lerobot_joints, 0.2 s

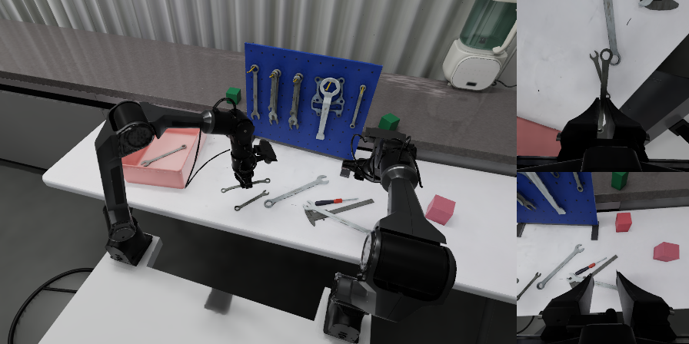R joints 1 66 -49 -1 42 3, 300 -290 202, 57 1 -82, 1 -100 0, 36. L joints -44 106 -76 -2 62 10, 257 50 101, 2 -4 -100, -83 -55 0, 8. Camera -303 -180 765, 66 22 -72, 32 -95 0
{"right_j1.pos": 0.9, "right_j2.pos": 66.5, "right_j3.pos": -49.5, "right_j4.pos": -0.6, "right_j5.pos": 42.4, "right_j6.pos": 3.2, "right_grip.pos": 36, "left_j1.pos": -44.3, "left_j2.pos": 105.9, "left_j3.pos": -75.6, "left_j4.pos": -2.2, "left_j5.pos": 62.0, "left_j6.pos": 9.9, "left_grip.pos": 8}

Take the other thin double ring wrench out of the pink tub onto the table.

{"right_j1.pos": 0.9, "right_j2.pos": 66.5, "right_j3.pos": -49.5, "right_j4.pos": -0.6, "right_j5.pos": 42.4, "right_j6.pos": 3.3, "right_grip.pos": 37, "left_j1.pos": -54.1, "left_j2.pos": 116.1, "left_j3.pos": -84.1, "left_j4.pos": -1.7, "left_j5.pos": 59.2, "left_j6.pos": 2.6, "left_grip.pos": 0}
